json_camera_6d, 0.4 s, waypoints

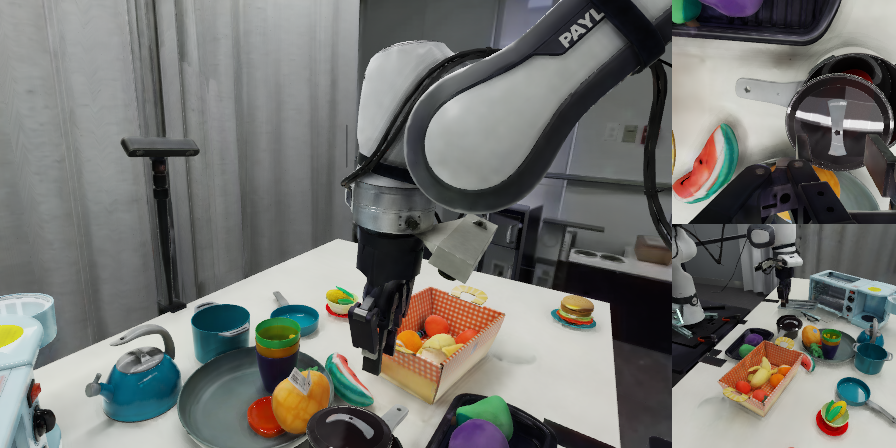R 54 160 474, -4 96 29, -51 23 -83, 40. Camera 477, 4 -96 -27
{"arm": {"position": [0.054, 0.160, 0.474], "rotation": [0.862, 0.185, -0.473, -0.506, 0.232, -0.831], "gripper": 0.040}}

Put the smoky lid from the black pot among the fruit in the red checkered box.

{"arm": {"position": [0.019, 0.190, 0.481], "rotation": [0.875, 0.156, -0.458, -0.483, 0.216, -0.848], "gripper": 0.040}}
